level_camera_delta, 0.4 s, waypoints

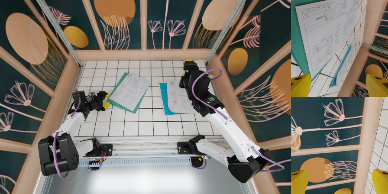R 207 493 448, -1 20 98, 2 98 -20, 73. L -250 724 400, 60 48 64, 19 -86 47, 65. Camera 845, 0 87 50, 100 0 0

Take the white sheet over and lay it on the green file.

R500499500499499499501 L506478501507505497501
